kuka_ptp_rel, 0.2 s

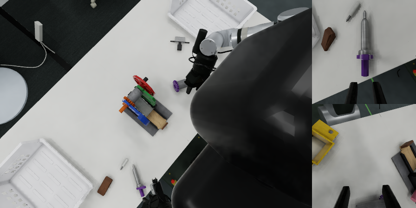R joints -26 -58 43 -86 -96 59 121, 191 -214 66, -26 55 -79, 45 79 41, 54. L joints -4 59 -90 -114 -49 82 12, 25 303 68, 54 23 -81, -44 -75 -50, 25. Camera 170 86 932, 13 -14 -98, -75 -66 0

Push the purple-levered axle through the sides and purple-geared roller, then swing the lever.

R: PTP_REL {A1 -4.56, A2 -3.33, A3 6.25, A4 -7.07, A5 10.53, A6 -1.73, A7 -5.83}
R: GRIP(55.4)
L: GRIP(24.4)
